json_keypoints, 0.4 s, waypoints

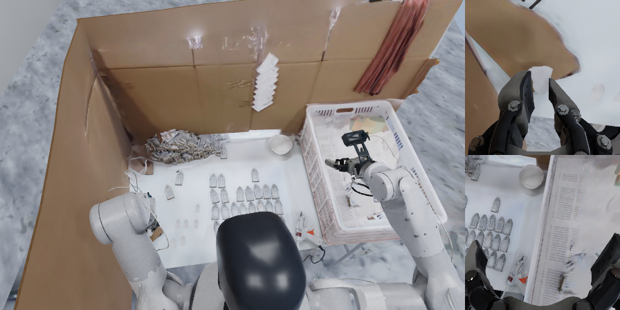R 455 -344 384, 77 21 -60, 26 -97 -2, 126. L 306 403 50, 3 13 -99, 17 -98 -12, 16. Camera -90 34 1214, 56 1 -83, 0 -100 -1
{"right": {"points": [362.6, -370.2, 455.5, 436.6, -273.8, 385.0, 474.0, -415.1, 382.6]}, "left": {"points": [301.6, 386.9, 169.0, 309.0, 384.9, 47.9, 302.7, 420.4, 52.4]}}

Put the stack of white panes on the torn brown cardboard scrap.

{"left": {"points": [302.1, 387.3, 153.7, 307.9, 393.4, 33.6, 304.5, 412.9, 36.1]}}
